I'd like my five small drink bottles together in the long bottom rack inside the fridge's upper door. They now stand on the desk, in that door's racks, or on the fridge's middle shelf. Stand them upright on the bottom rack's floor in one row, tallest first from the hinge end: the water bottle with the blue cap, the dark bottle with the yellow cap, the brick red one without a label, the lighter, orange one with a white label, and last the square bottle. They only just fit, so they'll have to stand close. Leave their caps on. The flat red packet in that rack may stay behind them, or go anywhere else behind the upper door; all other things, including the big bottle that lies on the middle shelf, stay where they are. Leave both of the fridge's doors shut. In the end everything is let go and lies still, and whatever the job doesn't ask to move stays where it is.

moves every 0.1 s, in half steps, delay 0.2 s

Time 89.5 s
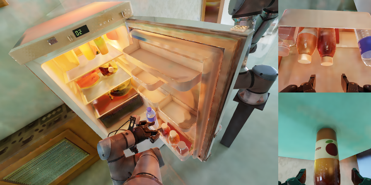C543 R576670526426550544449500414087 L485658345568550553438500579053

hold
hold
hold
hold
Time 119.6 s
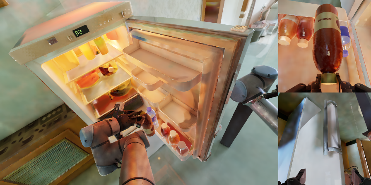C543 R588618326415550516481500402088 L470641357563550559431500573030

L531502519501500498490
L532502520
L529502518
L531502519502500497490
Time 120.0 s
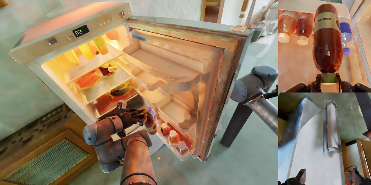C543 R588618326415550516481500402088 L473641359564549559432500573030

L534502521
L529502518
L531502519
L534502518
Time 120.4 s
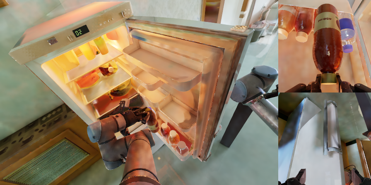C543 R588618326415550516481500402088 L477641362564548560431500573030

L529502515501500498490
L529506518
L531510519
L528522516
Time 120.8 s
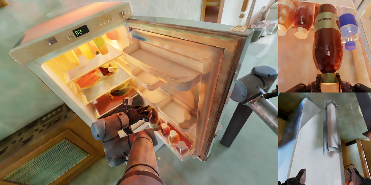C543 R588618326415550516481500402088 L480641364564548560431500573030

L524530514499500502490
L519540511
L515544510497500505490
L510538507
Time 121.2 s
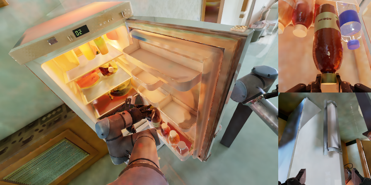C543 R588618326415550516481500402088 L483643366564547560431500573030

L508540506
L508542503495500504490
L506534502
L504538501
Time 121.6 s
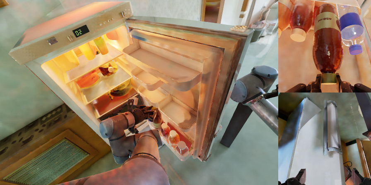C543 R588618326415550516481500402088 L485648368563549560431500573030

L504540501
L504534501
L503538499
L501540498
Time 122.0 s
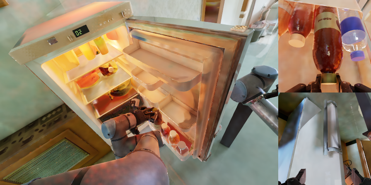C543 R588618326415550516481500402088 L485652368563550559431500573030

L501534498
L501538498
L499540497
L499534497
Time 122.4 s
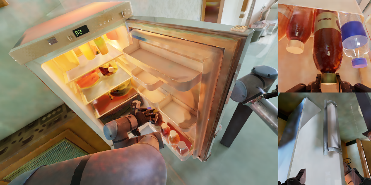C543 R588618326415550516481500402088 L485657368563551559431500573030

L499538497
L499540497
L502534497
L502530497
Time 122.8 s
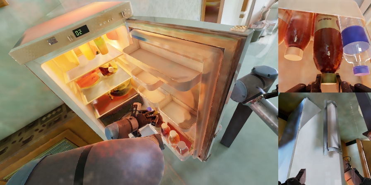C543 R588618326415550516481500402088 L485661368563551559431500573030

L502528497
L501524498
L501522498
L501518498
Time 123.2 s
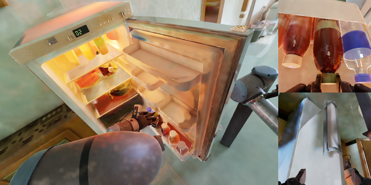C543 R588618326415550516481500402088 L485665368563551559431500573030

L501514498
L501510498
L502506497
L502504497499502502518
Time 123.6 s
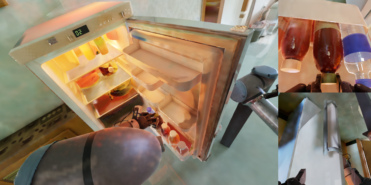C543 R588618326415550516481500402088 L485667368563551559431500573030

L502502497499502502518
L501502498499500502518
L501500498500500500518
L500500500500500500513
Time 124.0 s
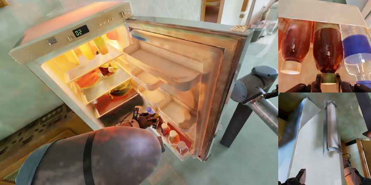C543 R588618326415550516481500402088 L485667368563551559432500573032

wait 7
L493486495
L486472488
L475456476
L465440466
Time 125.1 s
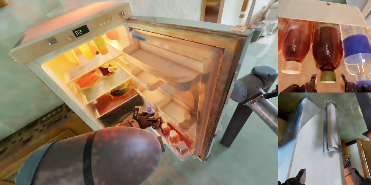C543 R588618326415550516481500402088 L485667368563551559432500573048

L452430453
L444424444
L454440454
L468458466
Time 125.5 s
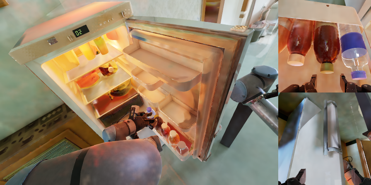C543 R588618326415550516481500402088 L481661364563551559432500573048

L481476478
L492488487
L497496493
hold
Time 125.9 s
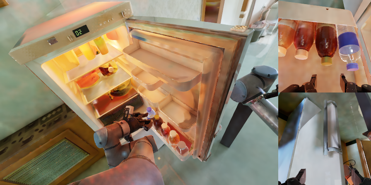C543 R588618326415550516481500402088 L476655360563551559432500573048

L503504502
L504504505
L504504505
L502504504
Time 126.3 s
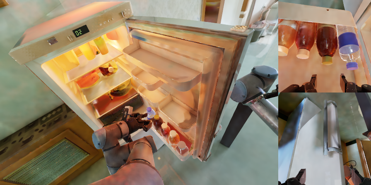C543 R588618326415550516481500402088 L476654359563551559432500573048

L502504504
hold
hold
hold
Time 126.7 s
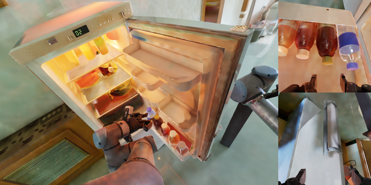C543 R588618326415550516481500402088 L476654359563551559432500573048

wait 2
L490492493500498500500
L464478478500492500500
L428454453500482500500
L391430418500470500500
L358410378500458500500
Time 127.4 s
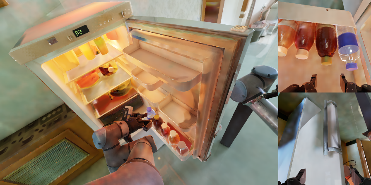C543 R588618326415550516481500402088 L475654359562551559431500572048

L340396337500446500500
L374416362500456500500
L377416333501450498500
L388418306501444498500
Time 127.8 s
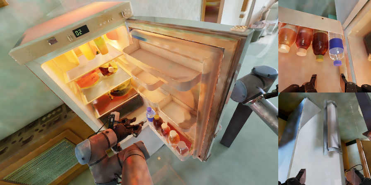C543 R588618326415550516481500402088 L459643346552551568420500560048

L398418274503436499500
L427438314502448501500
L448448304502444501500
L469462304500442500500
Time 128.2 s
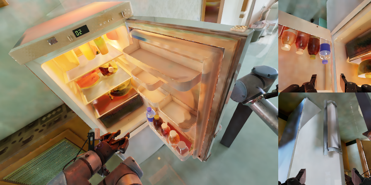C543 R588618326415550516481500402088 L443632321532551580407500537048

L486470298500440500500
L502482307501440498500
L516492329501444498500
L524500363501452498500
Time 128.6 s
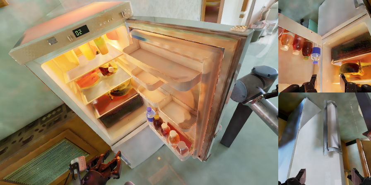C543 R588618326415550516481500402088 L439627297512551585401500514048

L522504401500464500500
L517506439500478500500
L512504465500488500500
L507504483500494500500
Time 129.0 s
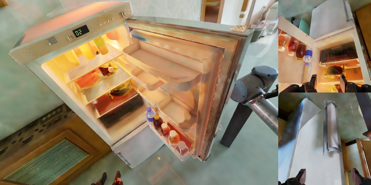C543 R588618326415550516481500402088 L441626283497550586400500497048

L504502491
L502502497
hold
hold
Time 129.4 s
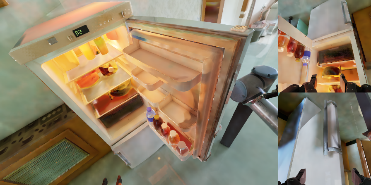C543 R588618326415550516481500402088 L442627279494550586400500493048

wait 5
R499494502
R497482512500494500500
R491460528499488497500
R483438549501480496500
R472420573500470493500
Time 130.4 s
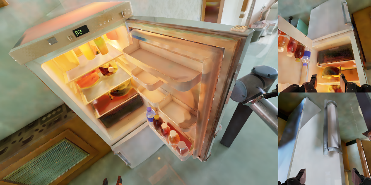C543 R588618327415550516482500402088 L442627279494550586400500493048

R459408595501462491500
R441406617501454491500
R424414635500448490500
R405432648500442490500
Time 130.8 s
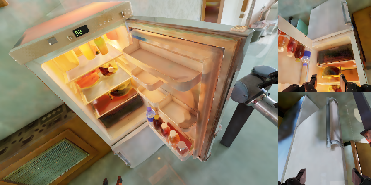C543 R584607336415553505495501400088 L442627279494550586400500493048

R388458656501436491500
R372492655500432493500
R360532644501430496500
R352570627499428497500
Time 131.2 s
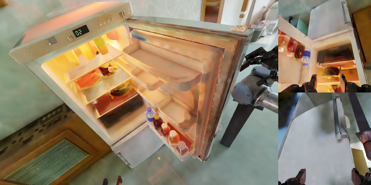C543 R574599352418556487516501401088 L442627279494550586400500493048

R353608605497428501500
R360642576496430502500
R373668547495432504500
R391684517495436504500
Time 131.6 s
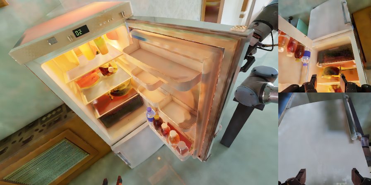C543 R557605368426557464545500411088 L442627279494550586400500493048

R412692493494440505500
R434690472494444505500
R455682457493450507500
R475664449493456507500
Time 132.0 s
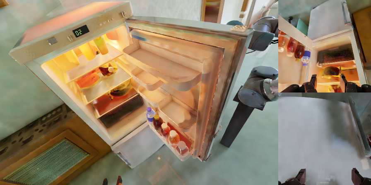C543 R543626373438555444567500426088 L442627279494550586400500493048

R487642448493462507500
R497614452494470505500
R502582462495478504500
R503552475496486502500
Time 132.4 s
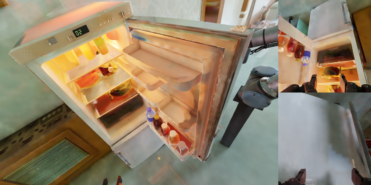C543 R538646367449552431580500440088 L442627279494550586400500493048

R503530485499492502500
R501516491
R501508496
R499504497
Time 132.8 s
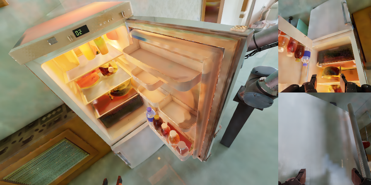C543 R539653364453550427584500446088 L442627279494550586400500493048

hold
R491502492500500500460
R480500486500500500460
R472500481498500499460
